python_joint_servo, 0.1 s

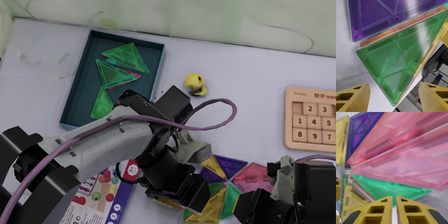R joints 7 63 20 -27 -30 27, 180 -124 27, 23 54 -81, -18 -80 -58, 4. L joints -34 107 60 -49 44 -10, 172 -25 42, -45 -53 -71, -19 -73 66, 50. Camera 56 -2 817, 35 4 -94, 11 -99 0
right.servo_j([0.118, 1.095, 0.343, -0.472, -0.532, 0.470])
right.gripper.move(0.004)
left.servo_j([-0.593, 1.865, 1.041, -0.858, 0.770, -0.180])
left.gripper.move(0.050)

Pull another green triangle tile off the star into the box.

left.servo_j([-0.593, 1.863, 1.032, -0.851, 0.770, -0.183])
left.gripper.move(0.049)
